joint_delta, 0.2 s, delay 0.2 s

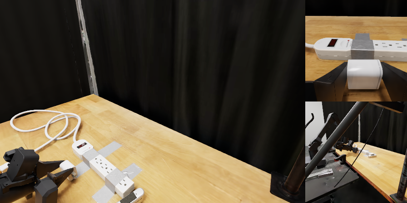R joints 4 130 29 82 0 1, 432 33 43, 95 7 -31, 7 -100 -1, 39. Camera 354 -356 402, 71 56 -43, 63 -78 1

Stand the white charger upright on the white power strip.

R500510502509500500498
